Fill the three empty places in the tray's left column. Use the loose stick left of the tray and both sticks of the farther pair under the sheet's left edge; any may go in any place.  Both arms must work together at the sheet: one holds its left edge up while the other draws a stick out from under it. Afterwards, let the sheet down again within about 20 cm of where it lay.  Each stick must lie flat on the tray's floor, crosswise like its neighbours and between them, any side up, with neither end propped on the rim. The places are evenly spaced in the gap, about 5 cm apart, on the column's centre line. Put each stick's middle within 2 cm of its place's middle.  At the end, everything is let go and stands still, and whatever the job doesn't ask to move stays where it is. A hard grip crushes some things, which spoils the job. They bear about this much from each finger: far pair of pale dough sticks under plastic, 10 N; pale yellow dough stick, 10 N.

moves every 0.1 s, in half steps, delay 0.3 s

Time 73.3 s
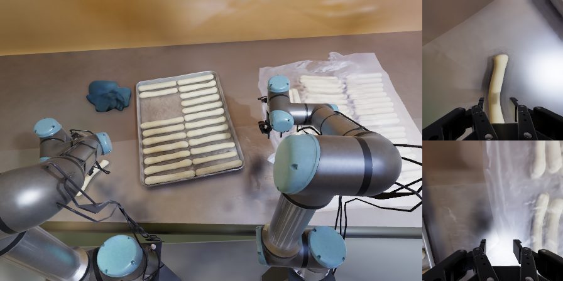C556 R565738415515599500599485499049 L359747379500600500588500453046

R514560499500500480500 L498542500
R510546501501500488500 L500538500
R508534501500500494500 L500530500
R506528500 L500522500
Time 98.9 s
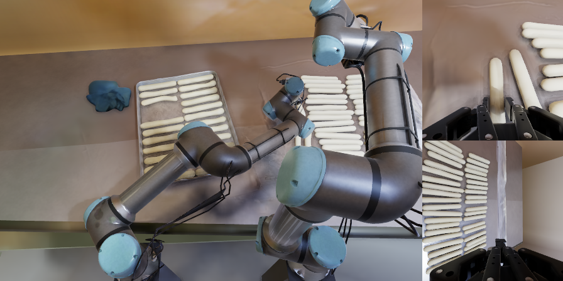C556 R630644419573568500568427500002 L593758481515588546599490487033

hold
L500500500500500500492
L500500500500500500492
L500500500500500500492
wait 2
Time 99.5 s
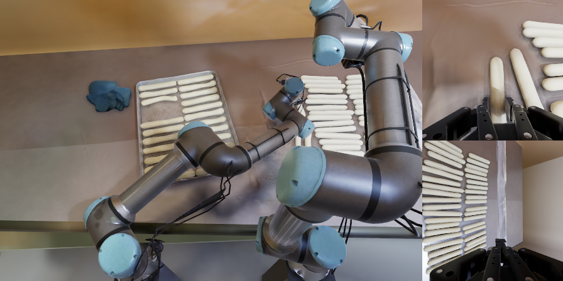C556 R630644419573568500568427500002 L593758481515588546599490487033

hold
hold
hold
L498490496
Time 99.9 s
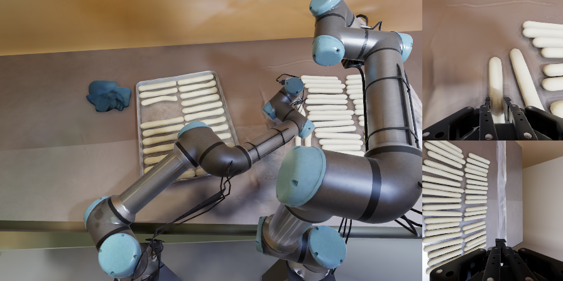C556 R630644419573568500568427500002 L593758481515588546599490487026

L497478492
L497454488
L497430486
L489400485
L481382482
L449388488500510498500
L420400494500518498500
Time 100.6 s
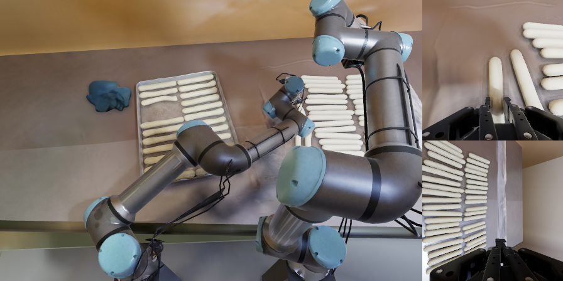C556 R630644419573568500568427500002 L592755480515588545599490487026

L404422500500524498500
L395440506500526498500
L411456505500522498500
L429468505500518498500
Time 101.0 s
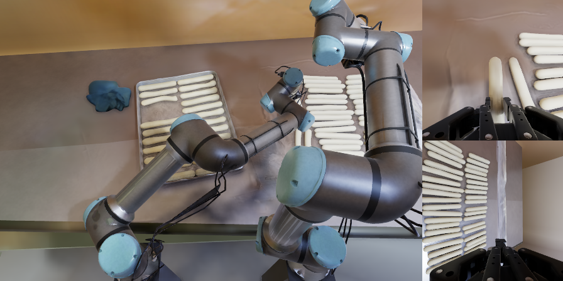C556 R630644419573568500568427500002 L587743478516588544598490484026

L456476505502512498500
L474482502502506498500
L488486503
L496488502
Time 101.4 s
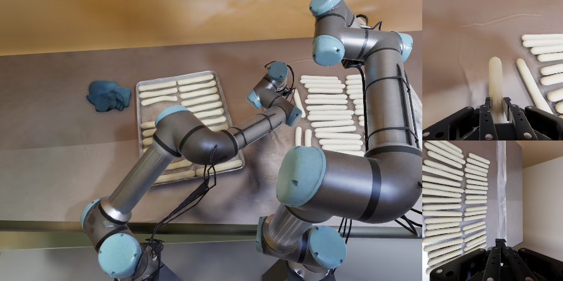C556 R630644419573568500568427500002 L575738479520588542596490475026

L500490502
L500490500
L502492500
L502494500
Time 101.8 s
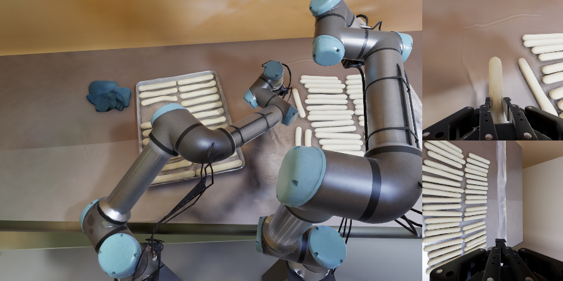C556 R630644419573568500568427500002 L573737479521588542596490473026

L502496500
hold
hold
hold
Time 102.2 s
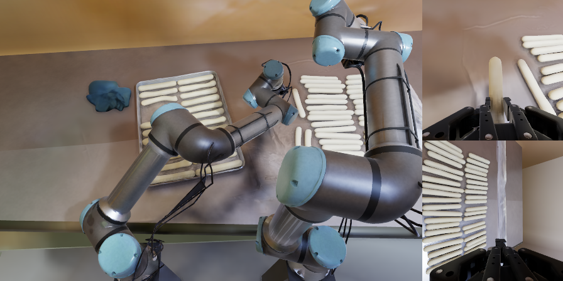C556 R630644419573568500568427500002 L573736479522588543596490473026

L480500498500506500500
L460498497500510500500
L412496493500520500500
L372494490500528502500
L329490485500538502500
L297488480500544502500
L275488478500548500500
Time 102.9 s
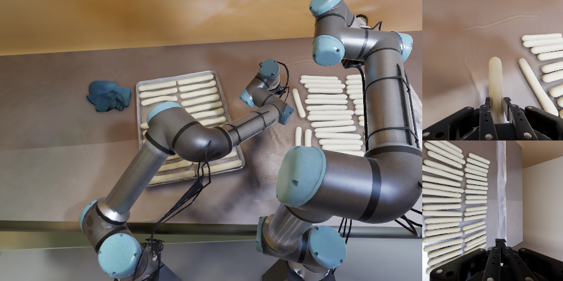C556 R630644419573568500568427500002 L569736479524588542594489469026

L263488475500550500500
L257490475500552500500
L255492473500554500500
L255496473500554500500
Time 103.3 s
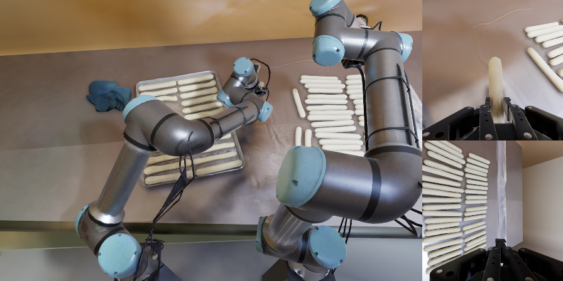C556 R630644419573568500568427500002 L546734477530588537588490453026

L253498473500554500500
L253504473500554500500
L253508473500554500500
L253512473500554500500
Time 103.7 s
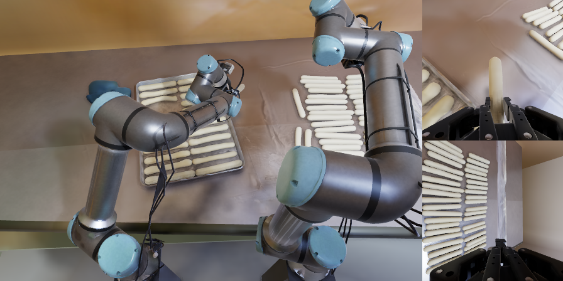C556 R630644419573568500568427500002 L517733474537588530575490435026

L255516473500554500500
L255520473500554498500
L255524473498552498500
L259526473498552498500
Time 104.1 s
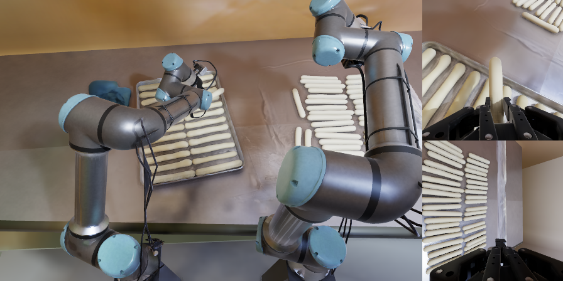C556 R630644419573568500568427500002 L487733472543588520559490420026

L263524475500550498500
L291538478500546500500
L319550480500540500500
L371576486498530500500
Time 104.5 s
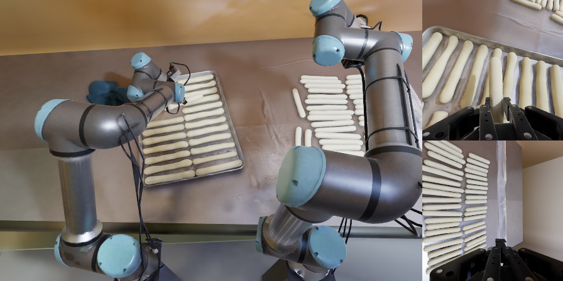C556 R630644419573568500568427500002 L458735469547588510539490409026

L413598489498518500500
L450602494498510500500
L472598496
L486582497
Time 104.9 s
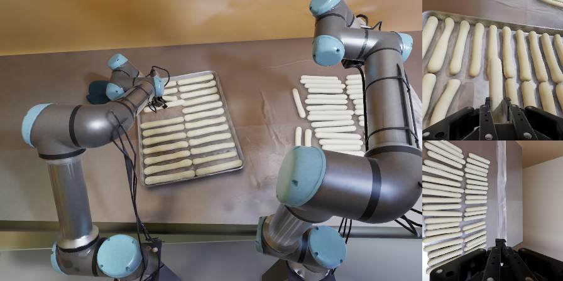C556 R630644419573568500568427500002 L436740467548588502523490403026

L494570496
L496550496
L498534496
L498522496
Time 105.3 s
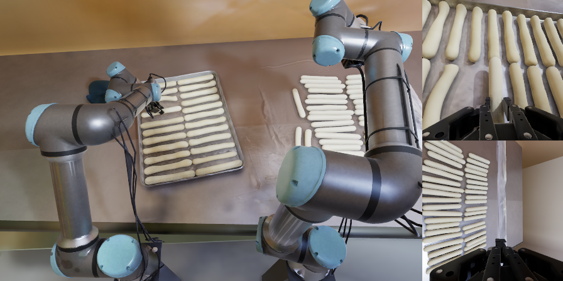C556 R630644419573568500568427500002 L431751467548588501520490403026

L498516496
L498512496
L500506498
hold
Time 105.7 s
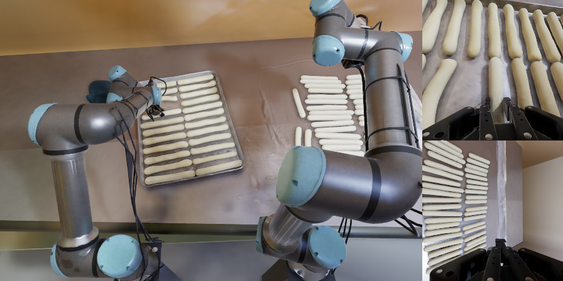C556 R630644419573568500568427500002 L431755466548588501520490403026

hold
hold
hold
hold
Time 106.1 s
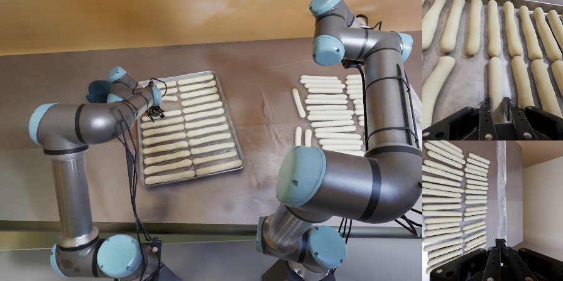C556 R630644419573568500568427500002 L431756466548588500520489403026

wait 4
L496488502500500500508
L492480499500500500508
L488452499500500500508
L482430499500500500507
L494406500500498498500
L506388500500496498500
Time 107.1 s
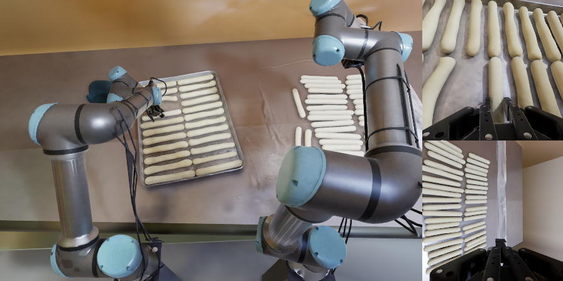C556 R630644419573568500568427500002 L431755466548588500520489403029

L556400504500484494500
L600418508501474492500
L654438510501462490500
L692456511501454486500
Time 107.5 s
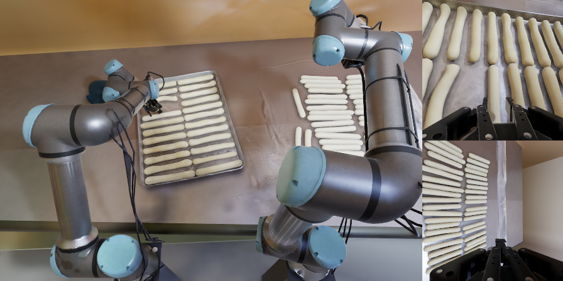C556 R630644419573568500568427500002 L430745466548588500521489403033

L718466511499450486500
L732470510499446484500
L740472511499444484500
L742474511499444482500
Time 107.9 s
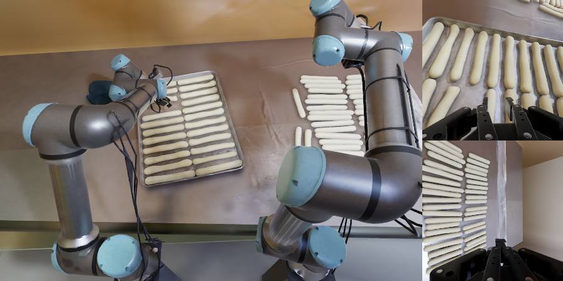C556 R630644419573568500568427500002 L446736468551586508534488407033

L744478509499444482500
L744480509499444482500
L746486507499444482500
L744496505499442482500
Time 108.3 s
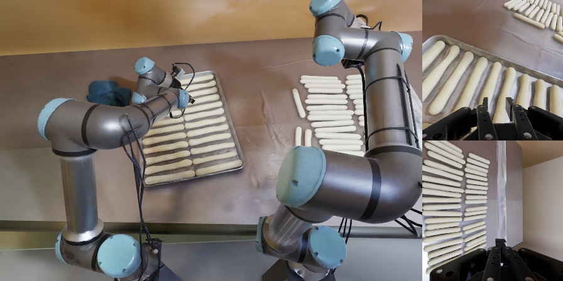C556 R630644419573568500568427500002 L474733470553582520554486417033

L745504503499442484500
L745508501499442484500
L745512501501442482500
L745518499501442482500
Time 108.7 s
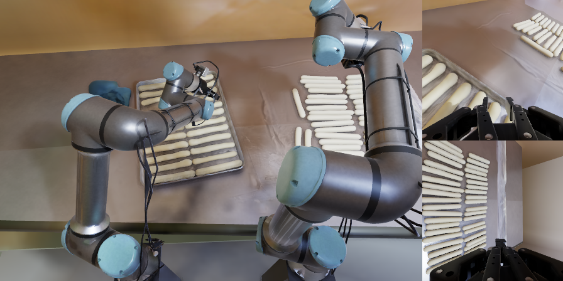C556 R630644419573568500568427500002 L504730471553579532570481431033

L745524497501442482500
L745530495499444482500
L743536493499444484500
L741540491499444484500
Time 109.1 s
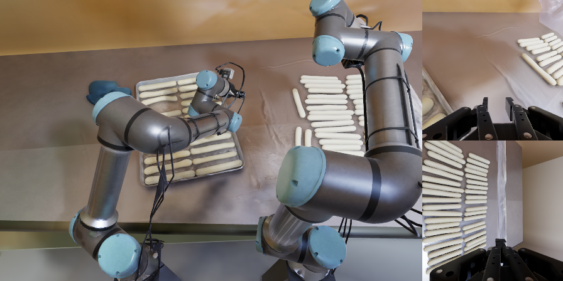C556 R630644419573568500568427500002 L533731472548575545583476450033

L742544489499444484500
L740546489499442484500
L729552496501444484500
L716556503501444484500
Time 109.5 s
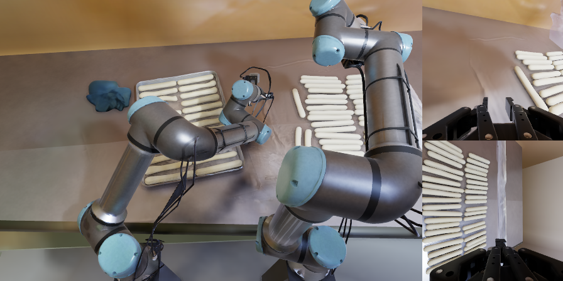C556 R630644419573568500568427500002 L562734472542572556591470471033

L675566522501458488500
L640576537501472492500
L593570541500484496500
L559564541500492498500
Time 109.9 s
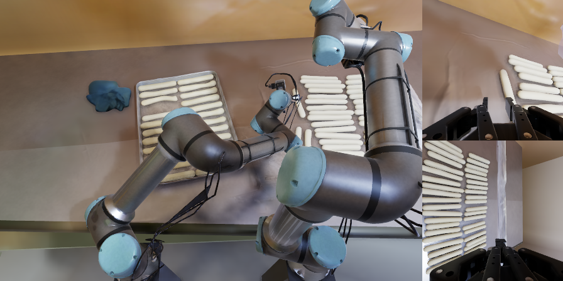C556 R630644419573568500568427500002 L590739472532569564593463493033

L532546529
L517532517
L505522510
L500516506
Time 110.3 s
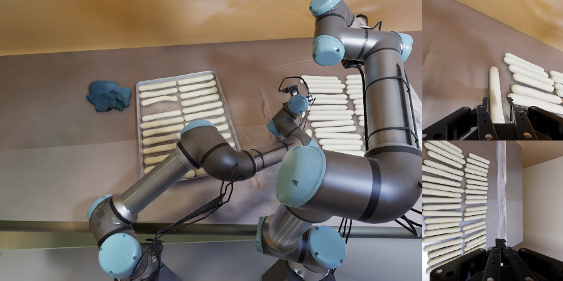C556 R630644419573568500568427500002 L604746476529568567592461501033

L498514504
L496512504
L496510502
L496508502
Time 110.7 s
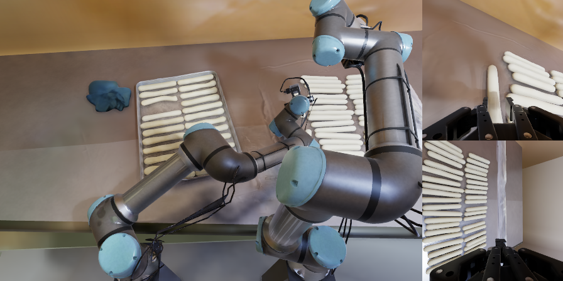C556 R630644419573568500568427500002 L606748478529568568592460501033

L498504500
hold
hold
hold
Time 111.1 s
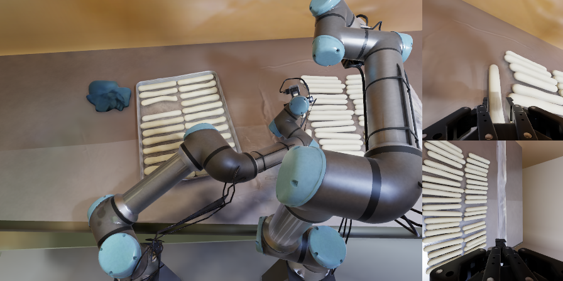C556 R630644419573568500568427500002 L606750478528568568592461501033

L505510508
L511518517
L516528529
L517534535
L515532533
L514528529
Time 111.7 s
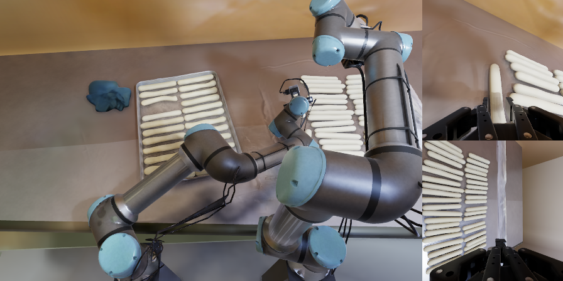C556 R630644419573568500568427500002 L606751479528568568592461502033

L510522523
L509518519
L507512513
L505506508
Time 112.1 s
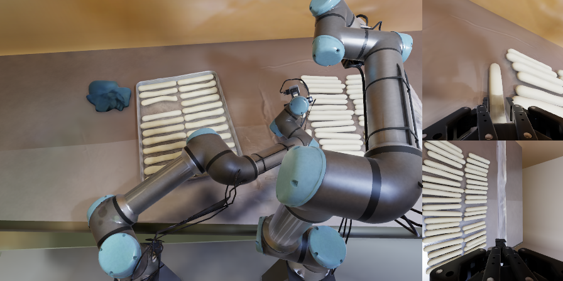C556 R630644419573568500568427500002 L608755483528568568592461502033

L504502504
hold
hold
hold
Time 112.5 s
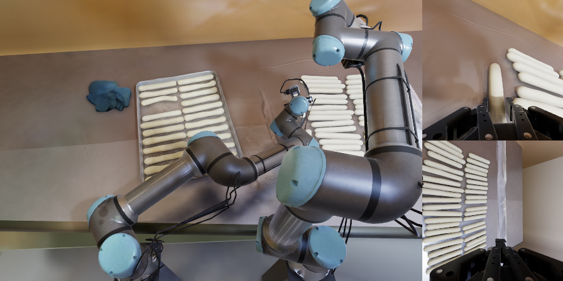C556 R630644419573568500568427500002 L608757484528568568592461502033

hold
L500500500500500502494
L500498500500500502494
L500498500500500502494
hold
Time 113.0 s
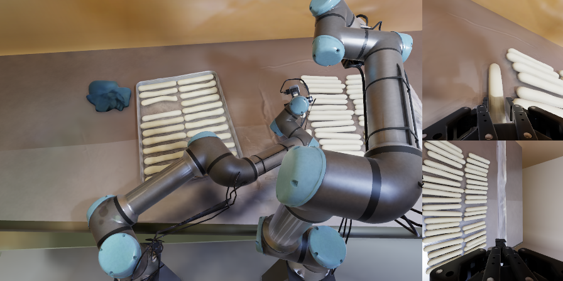C556 R630644419573568500568427500002 L609757485528568568592461502033

hold
hold
hold
hold
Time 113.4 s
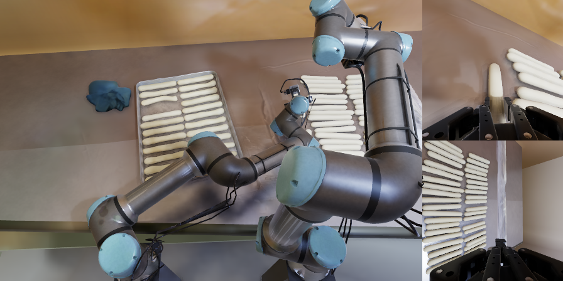C556 R630644419573568500568427500002 L608756485527568568592461502028

L502500500500500500506
L502500500500500500506
L502500498500500498506
L502500498500500498506
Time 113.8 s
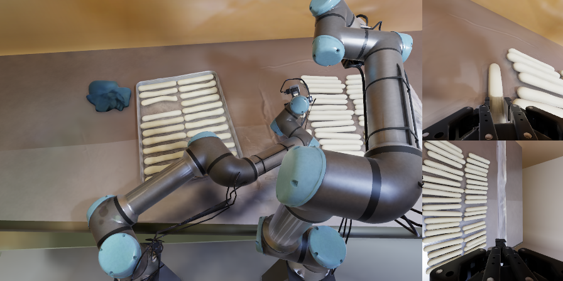C556 R630644419573568500568427500002 L608756485527568568592462502028

hold
hold
hold
hold
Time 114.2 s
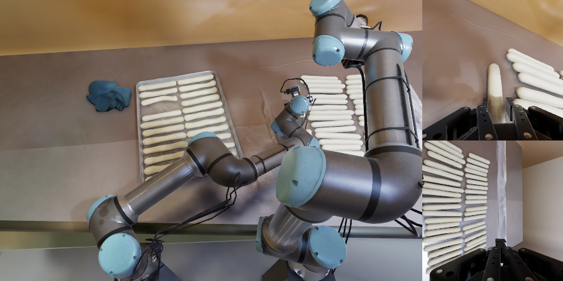C556 R630644419573568500568427500002 L609756485527568568592461502034

hold
L500500500498500502493
L500500500498500502493
L500500500498500502493
hold
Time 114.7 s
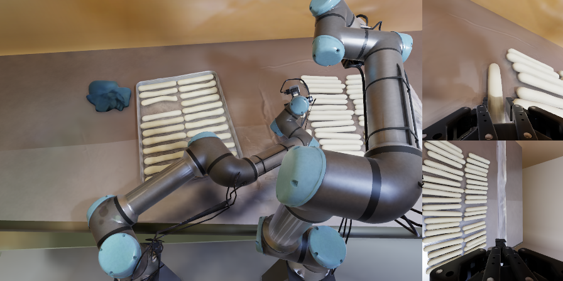C556 R630644419573568500568427500002 L609756485528568568592461502034

hold
hold
hold
hold
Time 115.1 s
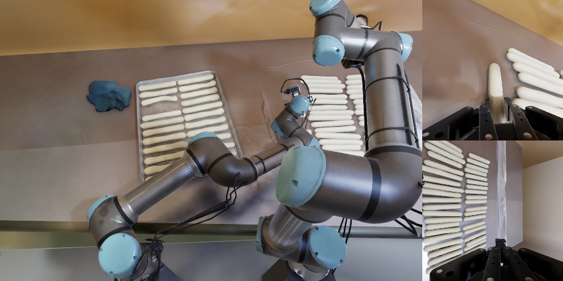C556 R630644419573568500568427500002 L609756485527569567592461502027

L495488492
L491478485
L488444477
L486410471
L464384479502508498500
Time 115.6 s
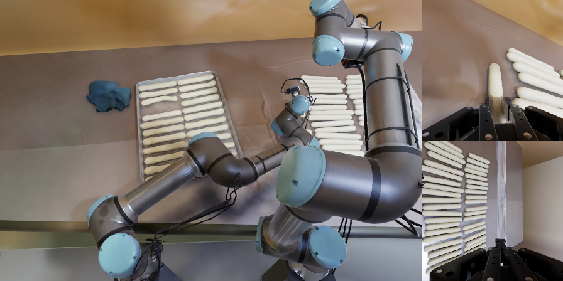C556 R630644419573568500568427500002 L609756485527569567592462502027

L437372489502514498500
L409388503502522498500
L386406517502526498500
L396430520502524498500
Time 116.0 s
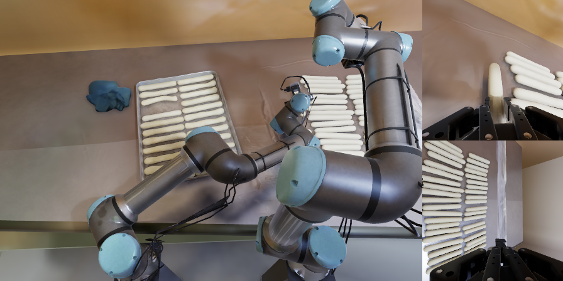C556 R630644419573568500568427500002 L606749482527569567592462502027

L410448517502520498500
L439464513500514500500
L461476507500510500500
L480482504
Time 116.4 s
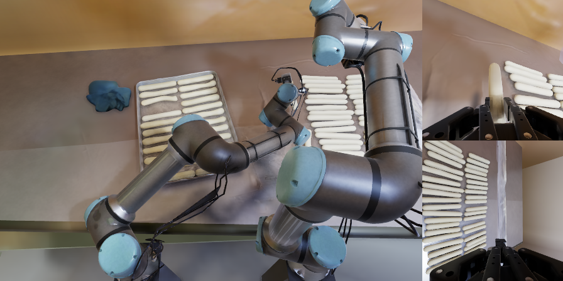C556 R630644419573568500568427500002 L595738483534569564592461493027

L490486503
L494488502
L496490502
L498490502
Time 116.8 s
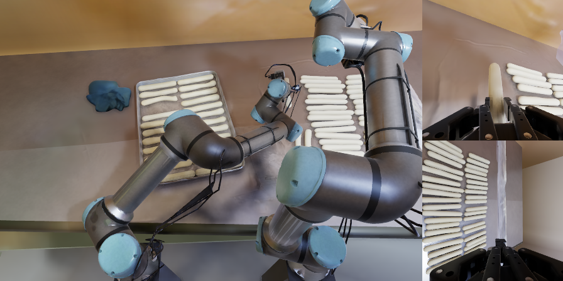C556 R630644419573568500568427500002 L590736484537569562592462488027

L498492500
L500496500
hold
hold
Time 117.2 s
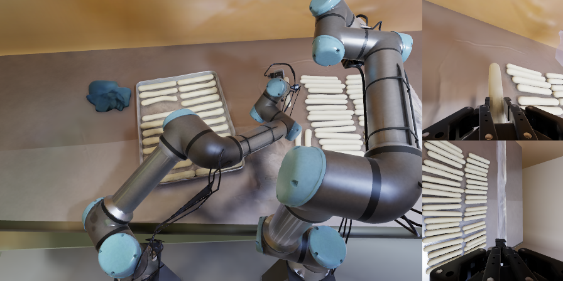C556 R630644419573568500568427500002 L589735484537569562591461488027

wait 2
L482502499502502500500
L464500499502506502500
L420496498504516504500
L382492499506526504500
L340488496508536507500
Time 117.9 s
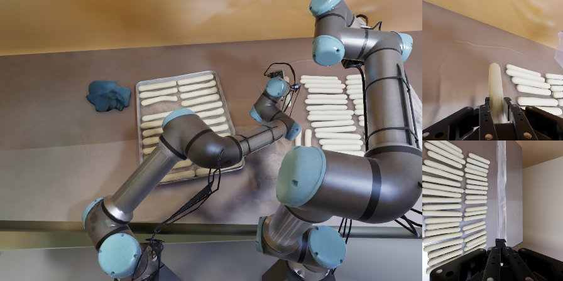C556 R630644419573568500568427500002 L588734484538569562591461487027

L308486495507542509500
L288486493509546509500
L274484490509548511500
L268486490509550511500
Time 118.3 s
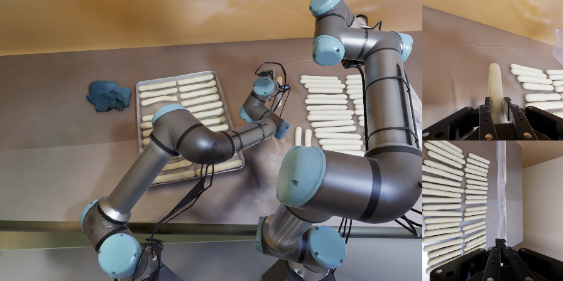C556 R630644419573568500568427500002 L576734484542568560591463478027

L266486490511550511500
L264488490511552509500
L264490490511552509500
L264494490511552509500
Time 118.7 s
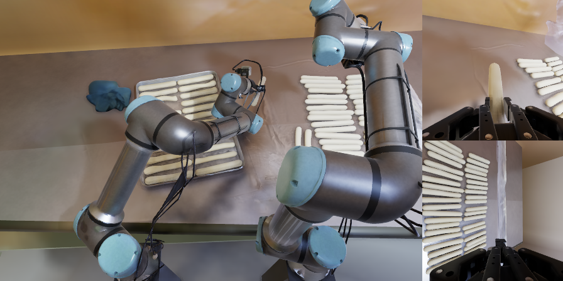C556 R630644419573568500568427500002 L550732484550568553586468460027

L264496490509552509500
R488514499500500498498 L264500488509552511500
R476528500500500496498 L264504488509552511500
R448560498501500488498 L264508488509552511500
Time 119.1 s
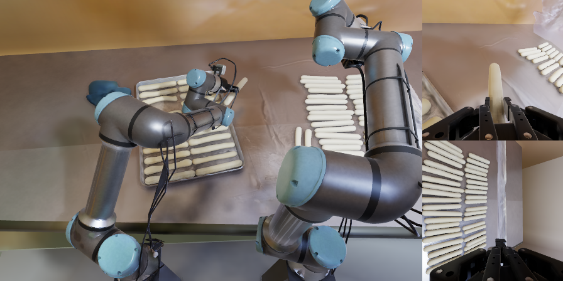C556 R630644419573568500568427500002 L521731483558568545576474441027

R426588496501500482498 L264510490509550509500
R400618494500500476498 L264512490509550509500
R384638493500498472498 L264514492511550509500
R374654492500498470498 L264514492511550509500
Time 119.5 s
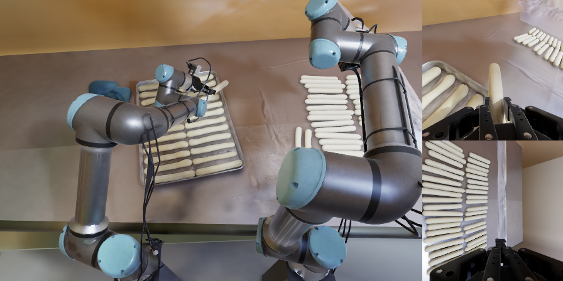C556 R627647419575567500567425500002 L493732482563570534563480425027

R370664492500498470498 L264516492511552509500
R370670492501500468498 L272518490509550509500
R372674490501500468498 L278522491509548509500
R374678490501500468498 L310536491508542507500
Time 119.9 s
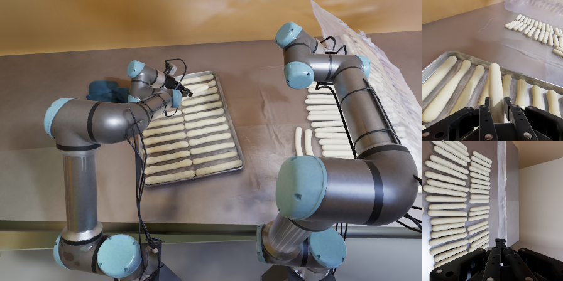C556 R615663418581558500558419500002 L464733481566572523546486412027

R378680490501498468498 L340550492506536504500
R384684491500498472498 L388576493504524502500
R388688491500498474498 L428594494502516502500
R396692492500498480498 L460596497500508500500
